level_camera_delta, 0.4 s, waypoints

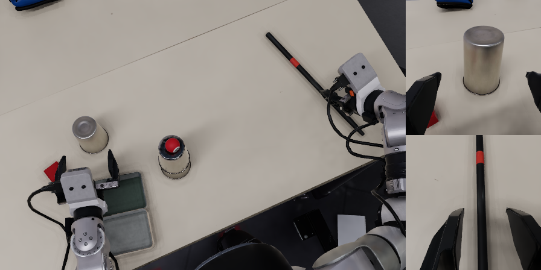R 258 888 370, -48 67 57, 78 2 63, 40. L -217 872 218, -15 28 95, 99 0 16, 81. Camera 939, 0 96 29, 100 0 0

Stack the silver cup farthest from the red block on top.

R500500500500500500499 L500504520500501499501
